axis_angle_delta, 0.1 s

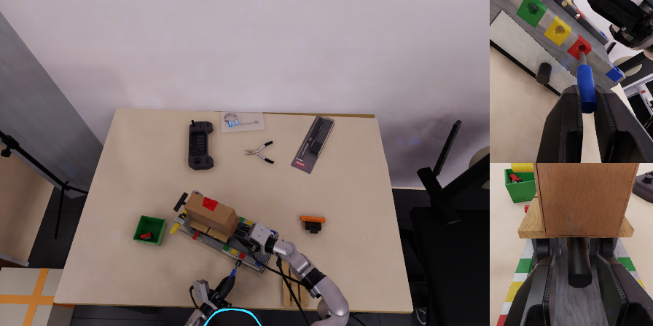R 350 10 112, 37 86 -35, 92 -40 -1, 31. L 217 32 77, 83 -54 -14, -26 -60 76, 12. Camera 67 -24 1099, 48 3 -88, 5 -100 -1

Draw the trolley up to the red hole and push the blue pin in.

right position: 0.2 0.2 -0.1; rotation: -0.24 -0.48 -0.85 0.4; gripper: 2.9
left position: 0.0 0.0 0.0; rotation: 0.75 -0.56 0.35 0.1; gripper: 0.0
